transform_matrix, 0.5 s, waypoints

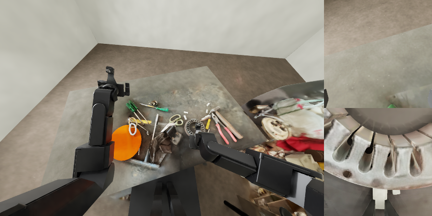R 301 -172 11, -2 1 -100, -11 -99 0, 8. L 594 276 218, 86 10 -50, 2 -99 -16, 99. Base. Camera 219 25 604, 50 0 -87, 0 -100 0
right matrix: 0.993 -0.113 -0.016 0.301 -0.113 -0.994 0.006 -0.172 -0.017 -0.004 -1.000 0.011; gripper: 0.008
left matrix: 0.511 0.020 0.859 0.594 -0.132 -0.986 0.101 0.276 0.849 -0.165 -0.502 0.218; gripper: 0.099
base: 0.000 0.000 0.000

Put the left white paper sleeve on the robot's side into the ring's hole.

right matrix: 0.993 -0.112 -0.028 0.295 -0.112 -0.994 -0.002 -0.170 -0.028 0.005 -1.000 0.041; gripper: 0.000
left matrix: 0.513 0.021 0.858 0.594 -0.131 -0.986 0.103 0.276 0.848 -0.166 -0.503 0.218
base: 0.000 0.000 -0.001
